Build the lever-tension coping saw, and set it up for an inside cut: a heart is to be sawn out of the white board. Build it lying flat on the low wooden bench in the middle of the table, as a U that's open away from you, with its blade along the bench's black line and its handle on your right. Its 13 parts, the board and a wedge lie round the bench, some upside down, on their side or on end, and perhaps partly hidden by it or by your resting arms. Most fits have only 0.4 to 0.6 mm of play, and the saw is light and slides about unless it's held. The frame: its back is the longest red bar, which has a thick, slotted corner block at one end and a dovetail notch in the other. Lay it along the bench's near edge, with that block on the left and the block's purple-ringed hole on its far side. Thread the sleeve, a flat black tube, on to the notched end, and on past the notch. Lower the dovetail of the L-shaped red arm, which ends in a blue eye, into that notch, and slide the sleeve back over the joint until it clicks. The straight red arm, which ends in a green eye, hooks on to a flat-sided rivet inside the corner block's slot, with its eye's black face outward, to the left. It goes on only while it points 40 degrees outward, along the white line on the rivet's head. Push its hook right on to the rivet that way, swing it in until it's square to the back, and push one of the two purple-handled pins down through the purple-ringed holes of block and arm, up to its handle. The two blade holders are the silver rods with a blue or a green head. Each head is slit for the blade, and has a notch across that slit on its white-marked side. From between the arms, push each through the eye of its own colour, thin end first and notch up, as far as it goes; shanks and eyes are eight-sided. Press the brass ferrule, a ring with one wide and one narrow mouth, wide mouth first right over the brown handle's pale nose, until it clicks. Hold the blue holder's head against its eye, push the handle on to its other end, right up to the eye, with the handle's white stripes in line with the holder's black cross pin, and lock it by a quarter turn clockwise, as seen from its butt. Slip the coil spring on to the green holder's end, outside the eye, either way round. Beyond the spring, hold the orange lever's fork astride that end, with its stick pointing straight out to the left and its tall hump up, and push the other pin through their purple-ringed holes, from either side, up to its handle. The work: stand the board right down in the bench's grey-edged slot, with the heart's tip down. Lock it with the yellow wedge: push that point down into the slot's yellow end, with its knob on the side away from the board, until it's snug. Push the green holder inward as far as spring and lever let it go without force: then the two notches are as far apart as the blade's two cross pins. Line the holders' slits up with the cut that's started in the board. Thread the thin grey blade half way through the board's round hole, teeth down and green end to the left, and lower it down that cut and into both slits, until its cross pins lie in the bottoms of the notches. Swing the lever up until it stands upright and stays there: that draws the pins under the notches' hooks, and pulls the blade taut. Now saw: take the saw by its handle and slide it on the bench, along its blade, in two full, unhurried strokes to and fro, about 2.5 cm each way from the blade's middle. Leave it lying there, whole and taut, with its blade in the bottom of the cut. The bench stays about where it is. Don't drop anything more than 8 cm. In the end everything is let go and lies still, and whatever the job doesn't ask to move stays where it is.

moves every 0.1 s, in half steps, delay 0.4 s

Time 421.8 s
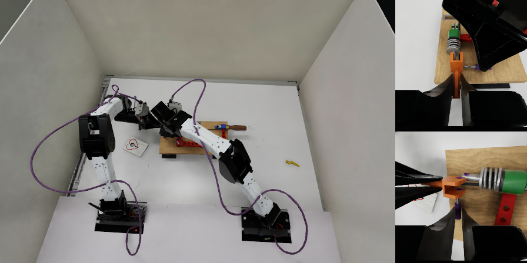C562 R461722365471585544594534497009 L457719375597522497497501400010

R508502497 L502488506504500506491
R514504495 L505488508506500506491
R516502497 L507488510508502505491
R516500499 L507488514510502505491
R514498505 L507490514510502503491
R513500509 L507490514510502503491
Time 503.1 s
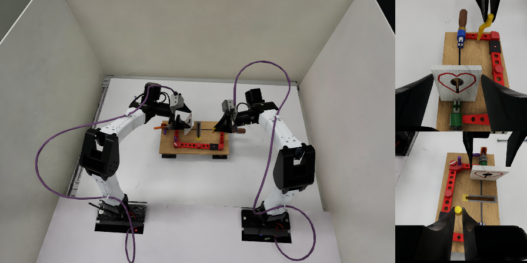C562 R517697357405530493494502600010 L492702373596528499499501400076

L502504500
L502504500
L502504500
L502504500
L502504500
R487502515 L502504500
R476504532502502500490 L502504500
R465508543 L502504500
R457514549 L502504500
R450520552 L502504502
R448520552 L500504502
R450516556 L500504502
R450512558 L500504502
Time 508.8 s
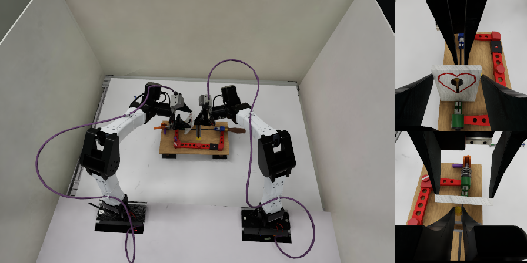C562 R496707371405530494494502600010 L493702374596527499499502400076

R500496502 L500508494
L498506496
R498496500
R498496500
hold
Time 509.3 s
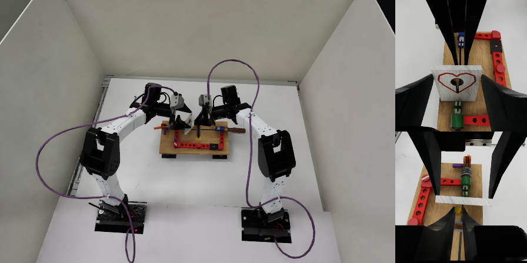C562 R496707371405530494494502600010 L493704374596527499499501400076

hold
hold
L500500500502500500514
L500500500502500500510
L500500500500500500508
hold
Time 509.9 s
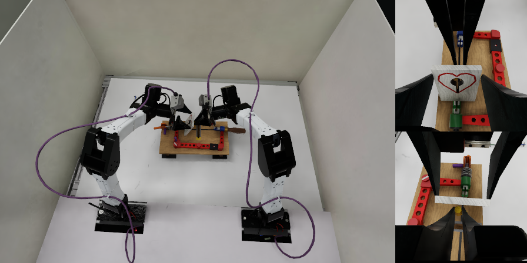C562 R496707371405530494494502600010 L493704373596528499499501400076

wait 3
R498496500
R496498500
R494498500
R492496501 L498496500
R492498501 L498498500
R488498501 L494498500
R484498499 L490498501
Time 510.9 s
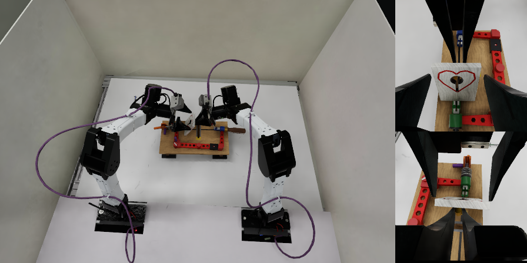C562 R495707371405530494494502600010 L492704373596528499499501400085

R480498499 L486498501
R476500498 L480498501
R474502500 L478498502
R474502502 L476498502
R476504504 L478496502
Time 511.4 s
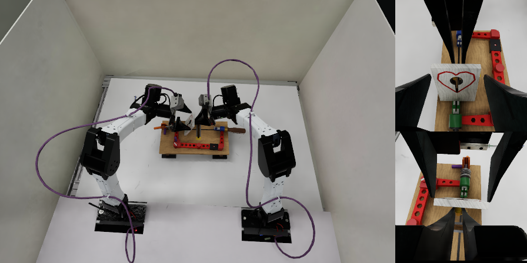C562 R495706371405529494494501600010 L492704373596527498498501400085

R476506506 L478496500
R476508508 L478494500
R477508510 L478494500
R481510511500504496491 L482492499
R483512513500506496491 L484492499
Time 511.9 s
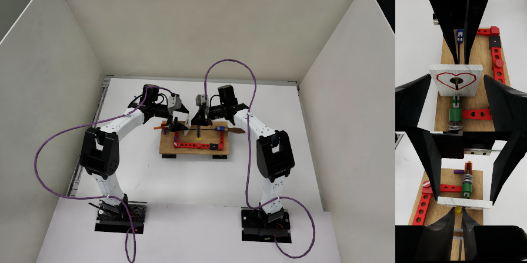C562 R492705370404528492492501600010 L490705373596528499499500400085

R487514513500506496491 L490490499
R489514513498506496491 L492490501
R491516511498504494491 L492488501
R491518511498504494491 L492488501
R491518509498504494491 L492488503
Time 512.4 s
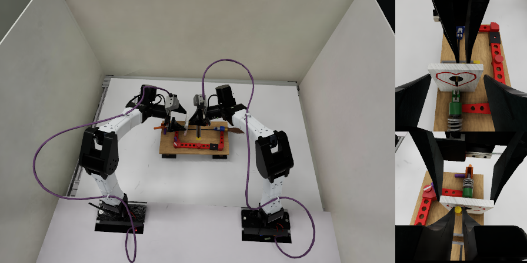C562 R489704370404528492492500600010 L487706373596528498498500400085

R492520507496504494491 L496488502
R496520504496502496491 L500486502
R498516504 L502488502
R500506504 L502488500
L500492500
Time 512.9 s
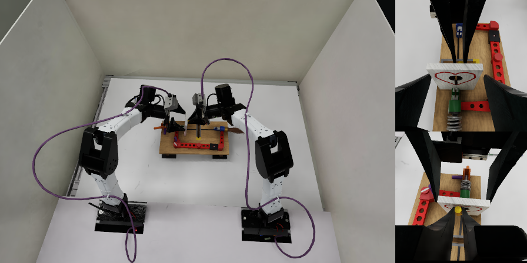C562 R488704371404529494493500600010 L486706373596528498499499400085

R500494502 L500494500
R502496500
hold
hold
hold
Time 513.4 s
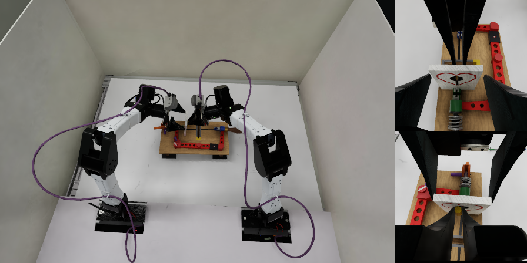C562 R488707371405530494494501600010 L486704373596528499498501400085

R500498498
R498498498
R494498498
R492498499
R492498499
R490498499
R490498499
R490498499
R492500501
R492500501
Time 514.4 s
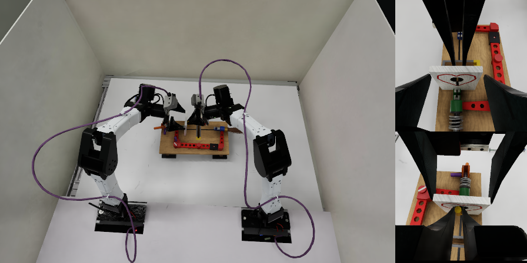C562 R488706371405530494494502600010 L486704373596528499498501400085

R494500500 L500502500500500500489
R496500502 L500502500500500500489
L500502500500500500492
hold
hold
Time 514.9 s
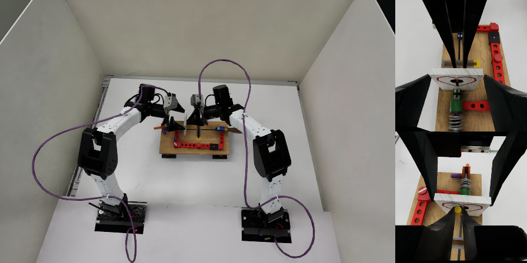C562 R487706371405529494494501600010 L486704373596528499498501400082

hold
L502500498500500500482
L502502498500500500482
L502500498500500500483
hold
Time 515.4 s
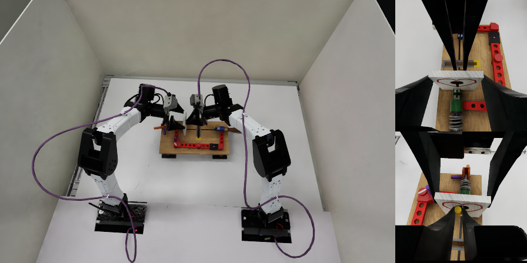C562 R487706371405529494494501600010 L486704374596528499499501400076

hold
hold
hold
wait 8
R506500498 L500498500
R512500495 L500496498496500500490
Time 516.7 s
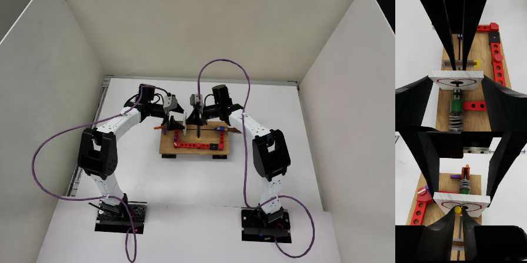C562 R487706371405529494494501600010 L486704373596527499499501400076

R524500492 L500490500
R535500489500502500491 L502484502498498500490
R547500483 L504480504
R558500476498504498491 L508476505500498500490
R564490467 L511478509
R561480459500502500491 L513478511504496500490
R559476454500502502491 L521480513506496500490
R559482452 L527480514506496502490
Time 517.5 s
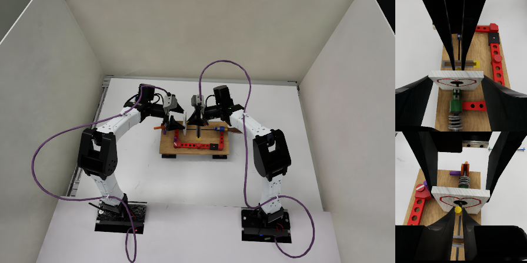C562 R490709372405531495495501600010 L486704373596527499499500400076

R558488448496502502491 L531486512506496502490
R558490446494500502491 L533492510
R558490442492500503491 L533492512
R556488440494500504491 L533496512
R552488440494500504491 L533500512
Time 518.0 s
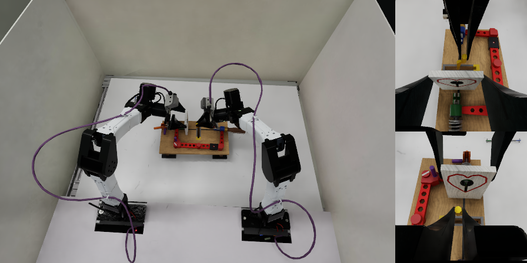C562 R500707369405532500500498600010 L489702373596526499499500400076

R546490443494500504491 L531502512
R533488452494498504491 L525504512
R525490456492498507491 L523508512
R521494458492498507491 L523510512
R517496461490498507491 L523512512
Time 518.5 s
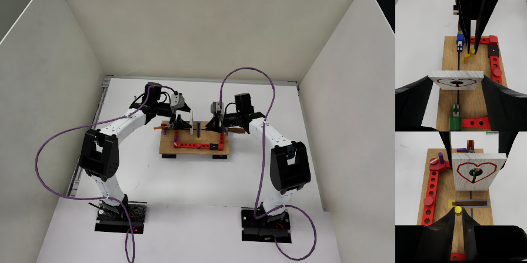C562 R510706363406533504503498600010 L495700373597526499499502400076

R514494465492496507491 L523514510498498504490
R510490469494496506491 L523516510
R508492469494496506491 L521518511
R508492469492496507491 L521520513
R508492469492496507491 L521520515
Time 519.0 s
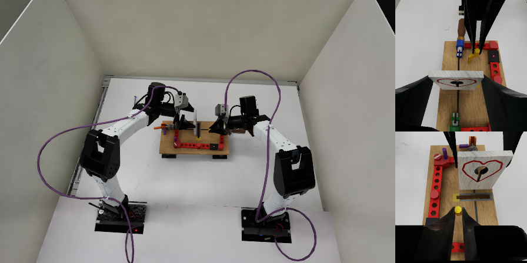C562 R512706361406533505505498600010 L498699372597526499499503400076

R506492473494496504491 L517520517
R503494482496496502491 L511522517
R499500490 L509522517498496504490
R500504494 L507524518498496504490
R500504498 L507524518498496504490
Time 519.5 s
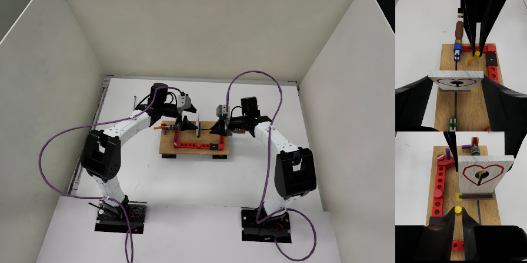C562 R513705359405531504504499600010 L501699371597526498498503400076

R500504502 L507524518496496504490
R500504502 L507520516
R500502504 L507510512
R500502504 L505494508
R500502504 L502488504
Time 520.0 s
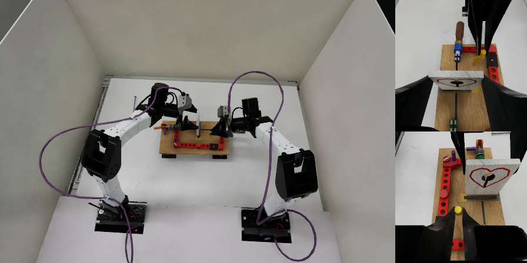C562 R513705357405531502503501600010 L501700371597526499498502400076

R500502504 L500490502
R498502504 L500496500
hold
hold
hold
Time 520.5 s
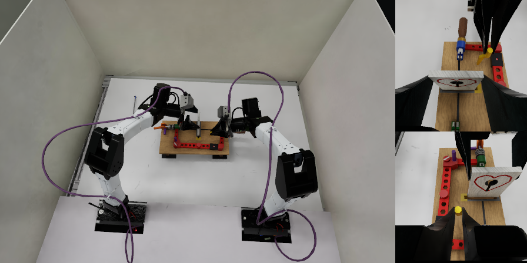C562 R513705357405531502502501600010 L502702373596528500500501400076

L500498500502502500490
hold
L500504500504502500490
L500512496
L500518496
L500524496
L500528496
R500498504 L500534496
R500498504 L500540494
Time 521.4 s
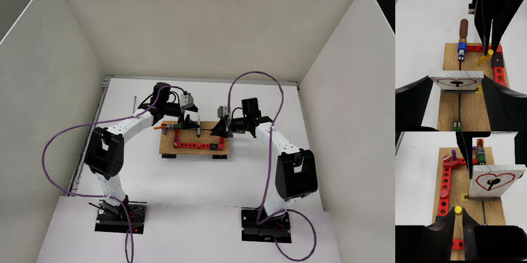C562 R513705357405531502502501600010 L502701374596527500500502400076

R500498504 L497546492
R500498502 L497548492
R500498502 L497548492
L497546492
L497544492
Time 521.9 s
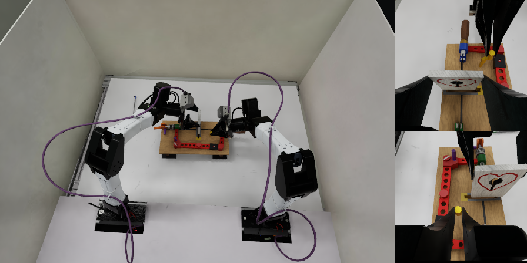C562 R513705357405531502502501600010 L502702374596526501500504400076

L497546492
L497552492
L495558492
L495562490494500504490
L493564492492498507490
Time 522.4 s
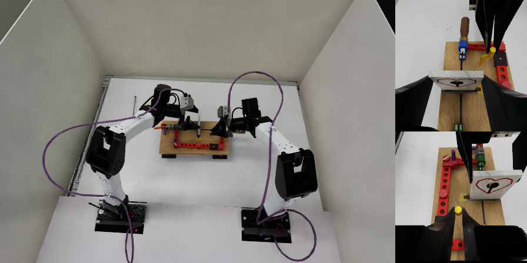C562 R513705357405531502502500600010 L503704374597526500499504400076

L493568492492498507490
L491568493491498509490
L491568493491498509490
L491568493491496509490
L491568493491496509490
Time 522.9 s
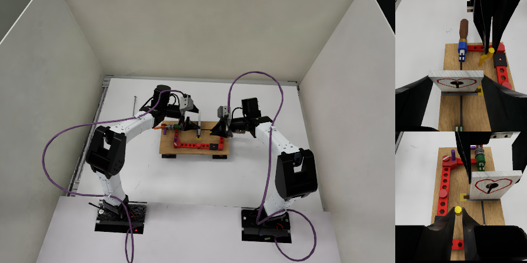C562 R513705357405531502503500600010 L503704374597524499498505400076

L491568493491496509490
L491568493491496511490
L491568493491496511490
L491568493491498511490
L491566493491498511490
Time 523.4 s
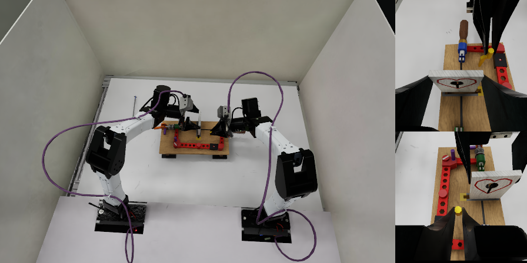C562 R513705358405531502503501600010 L503704374597523499498505400076

L491566493489496511490
L491566493489496511490
L491566493489496513490
L491566493489496513490
L491566493489496513490
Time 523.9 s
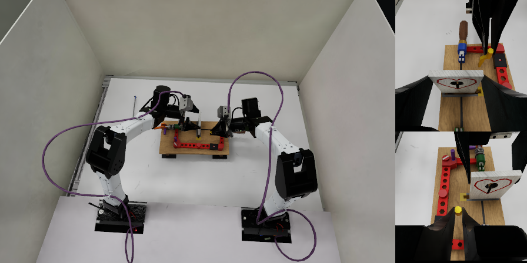C562 R513705358405531502503501600010 L503704373598522499497506400076

L491566493489496513490
L500500500500500500490
hold
hold
hold
hold
L500500500
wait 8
L498498498
L498498496498500498490
L498498496
L496498494
L496500494
L494500494498500496490
L493502492
L491502493
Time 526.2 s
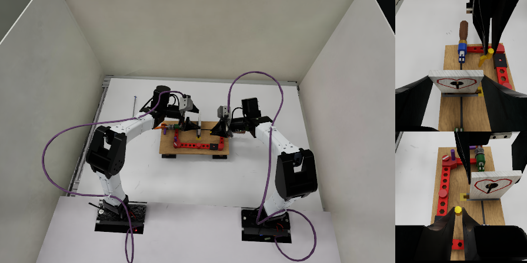C562 R513705358405531502503501600010 L503704374598522499498506400076

L493504490
L493506488498500496490
L493506488
L493506488
L493506490
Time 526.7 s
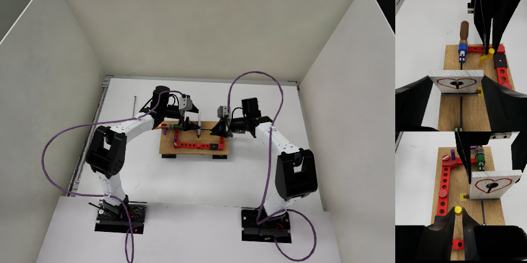C562 R513705358405531502503501600010 L503704374598521500499505400076

L493506490
L495506488
L495506488
L495506490
L495506492
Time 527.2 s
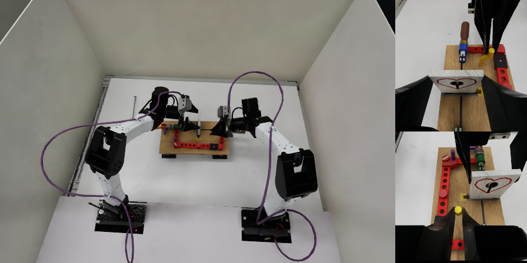C562 R513705358405531502503500600010 L503704374598520501500505400076

L495508492494502500490
L497506492494502500490
L498502494
L500502496
L500500496
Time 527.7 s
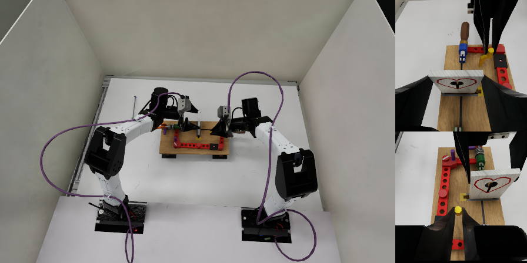C562 R513705358405531502503500600010 L502704373598520501500506400076

L500502494
L500502496
L500500496
L500500494
L500500496
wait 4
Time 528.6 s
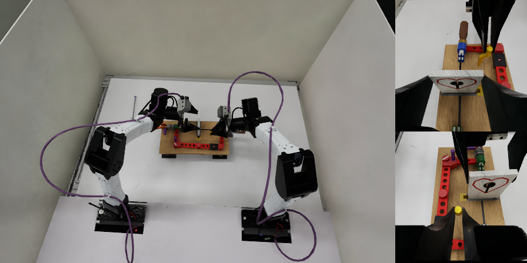C562 R513705358405531502503500600010 L502705373598519500499506400076

L500500500
hold
L500504500
L500508500498500500490
L500512502
L500516502496502500490
L500520504
L500524504494502498490
L500526504494502498490
L500522504
L500520502
L500520500
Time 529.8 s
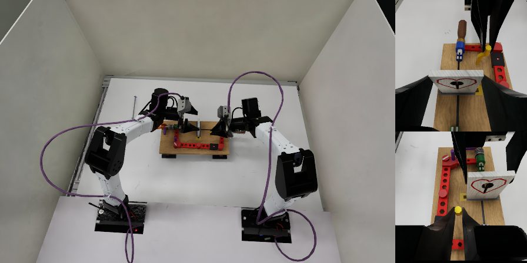C562 R513705358405531502503500600010 L502706372598520499499503400076

L500520500
L500522500
L500522500
L500522498
L500520498
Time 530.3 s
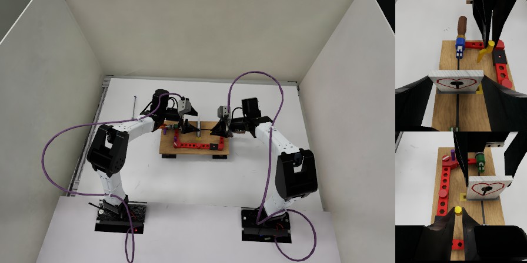C562 R513705358405531502503500600010 L502709373598520499499501400076

L500518498
L502516500
L502516498
L502514498
L500512498
